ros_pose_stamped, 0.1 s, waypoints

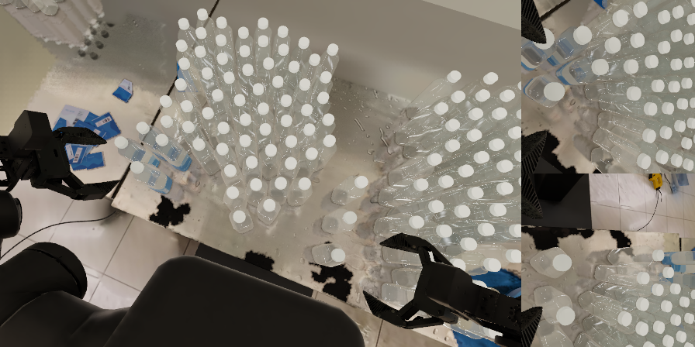R 210 -198 259, 4 62 -79, 100 -7 0, 95. L 225 372 242, 44 -43 -79, -70 -72 0, 95. Camera 162 7 864, 24 9 -97, 36 -93 0
right_pose: {position: {x: 0.2098, y: -0.1984, z: 0.2592}, orientation: {x: -0.691, y: -0.645, z: -0.238, w: 0.223}}
right_gripper: {position: 0.0946}
left_pose: {position: {x: 0.2248, y: 0.3719, z: 0.2421}, orientation: {x: 0.876, y: -0.357, z: 0.301, w: 0.122}}
left_gripper: {position: 0.0946}

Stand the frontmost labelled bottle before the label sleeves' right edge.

right_pose: {position: {x: 0.2098, y: -0.1977, z: 0.2598}, orientation: {x: -0.689, y: -0.647, z: -0.239, w: 0.223}}
right_gripper: {position: 0.0943}
left_pose: {position: {x: 0.2211, y: 0.3701, z: 0.2429}, orientation: {x: 0.877, y: -0.355, z: 0.301, w: 0.122}}
